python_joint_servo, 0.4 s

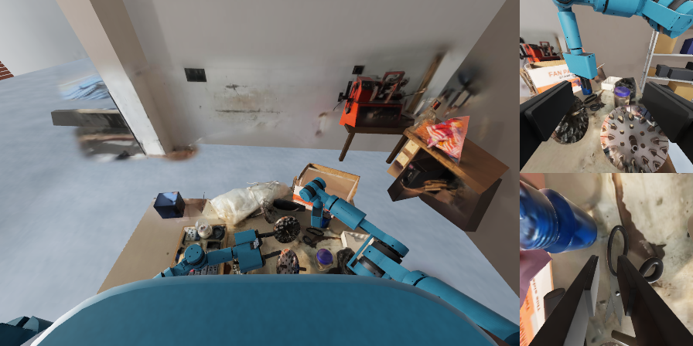R joints 139 -95 41 47 25 -95 -32, 516 -301 82, -3 -19 -98, -94 34 -4, 18. L joints -85 -88 137 -93 -85 29 88, 353 -58 206, 24 -97 -4, -97 -24 1, 71. Torso joints 385. Base. Camera 60 1 890, 72 0 -70, -1 -100 0
right.servo_j([2.419, -1.664, 0.707, 0.820, 0.428, -1.660, -0.553])
right.gripper.move(0.018)
left.servo_j([-1.481, -1.540, 2.388, -1.631, -1.483, 0.509, 1.537])
left.gripper.move(0.071)
torso.move(0.385)
base.move(0.000, 0.000, 0.000)

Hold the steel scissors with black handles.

right.servo_j([2.419, -1.664, 0.711, 0.817, 0.427, -1.660, -0.554])
right.gripper.move(0.019)
left.servo_j([-1.487, -1.521, 2.419, -1.668, -1.440, 0.480, 1.473])
left.gripper.move(0.072)
torso.move(0.374)
